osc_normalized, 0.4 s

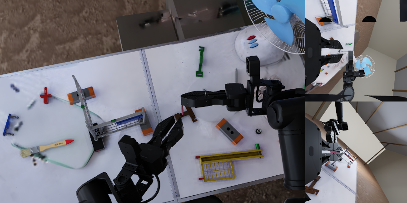R 426 -179 211, 31 94 -13, 66 -31 -69, 5. L 373 -129 194, 58 -75 -32, -59 -66 46, 20. Camera 150 21 1112, 32 -11 -94, -33 -94 0

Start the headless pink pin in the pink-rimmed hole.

[-0.003, 0.000, -0.004, 0.000, 0.000, 0.000, 1.00, 0.067, -0.090, -0.036, 0.014, 0.013, 0.000, 0.61]
